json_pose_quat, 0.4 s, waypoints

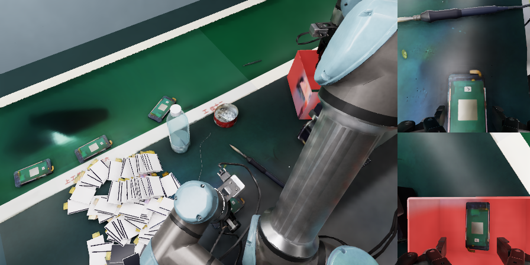R 452 -684 126, -18 11 -98, 84 -50 -22, 72. L 270 -160 20, 2 -32 -95, -100 -9 1, 67. Camera 144 1 768, 44 -27 -86, -53 -85 -1
{"right": {"position": [0.452, -0.684, 0.126], "rotation": [0.095, -0.864, -0.492, 0.053], "gripper": 0.072}, "left": {"position": [0.270, -0.160, 0.020], "rotation": [0.112, 0.729, -0.665, 0.118], "gripper": 0.067}}

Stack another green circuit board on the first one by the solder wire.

{"right": {"position": [0.510, -0.562, 0.168], "rotation": [0.072, -0.803, -0.590, 0.043]}, "left": {"position": [0.334, -0.126, 0.101], "rotation": [0.115, 0.727, -0.666, 0.119], "gripper": 0.068}}
